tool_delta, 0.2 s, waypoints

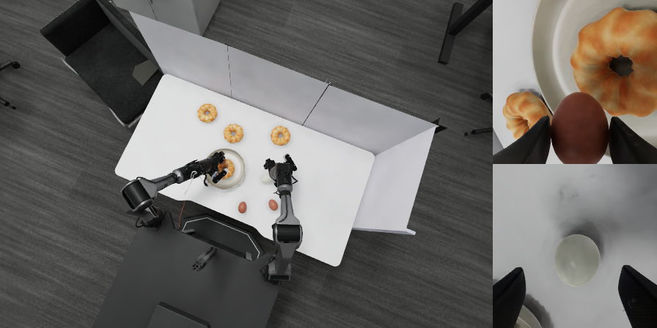R 124 1301 209, -11 99 8, 50 13 -86, 67. L -125 1294 274, 37 86 36, -68 51 -53, 41. Camera 1387, 0 98 20, 100 0 0

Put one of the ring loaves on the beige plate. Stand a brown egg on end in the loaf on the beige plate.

R497498498500498500501 L524500488484490554496
